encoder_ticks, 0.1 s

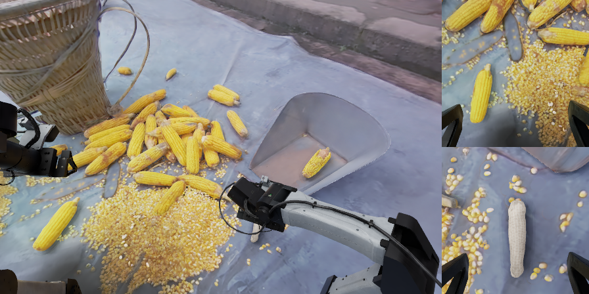R joints 50 84 61 -55 26 66, 242 -180 122, 46 -15 -87, -33 -95 -1, 93. L joints 14 77 99 -84 6 12, 277 399 305, 47 1 -88, 1 -100 -1, 98. Camera -119 -35 798, 70 -2 -72, -1 -100 2
2612,2999,2741,1419,2348,2799,93,2204,2929,3175,1093,2118,2186,98

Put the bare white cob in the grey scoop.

2632,2993,2722,1406,2363,2824,93,2204,2929,3175,1093,2118,2186,98
